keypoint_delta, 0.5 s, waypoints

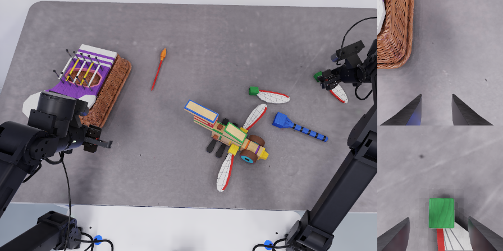R 453 782 515, -27 83 49, 89 2 45, 49. L -243 656 260, 14 89 44, 95 0 -30, 24. Camera 824, 0 92 39, 100 0 0

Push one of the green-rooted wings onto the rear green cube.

R491526517496498502504497506 L500500500504500499495500501
